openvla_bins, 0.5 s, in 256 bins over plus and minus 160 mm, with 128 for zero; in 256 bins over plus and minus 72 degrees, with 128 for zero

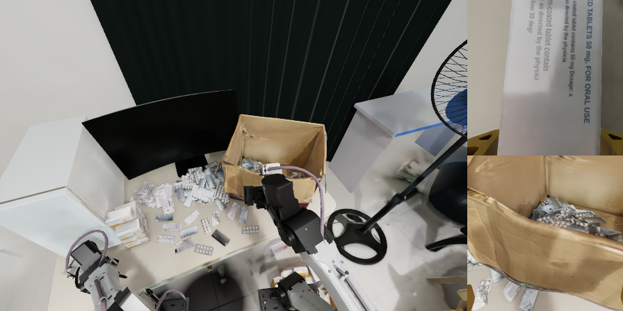R 102 101 656, -11 -26 96, 99 -9 9, 94. L -483 435 720, -53 53 67, 17 -71 69, 53. Camera 875, -2 -68 -73

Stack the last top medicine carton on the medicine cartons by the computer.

128 128 128 128 128 128 255 183 69 106 129 130 129 147
